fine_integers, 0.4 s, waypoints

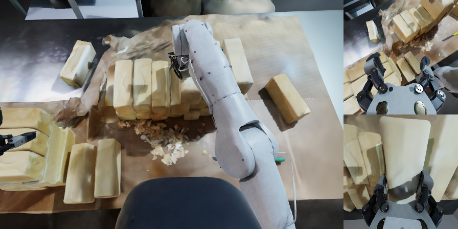R 637 -82 294, 35 -5 -94, 6 -99 8, 83. L 352 381 464, 68 -40 -61, -51 -86 0, 99. Camera 168 1 922, 39 -2 -92, -4 -100 0
63688,-8176,29376,30263,1188,5386,8273,35246,38102,46375,25383,-6954,12423,9859

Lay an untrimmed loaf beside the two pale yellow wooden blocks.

63872,-8411,29769,30230,1100,5530,7770,35294,38108,46469,25370,-6971,12425,9792
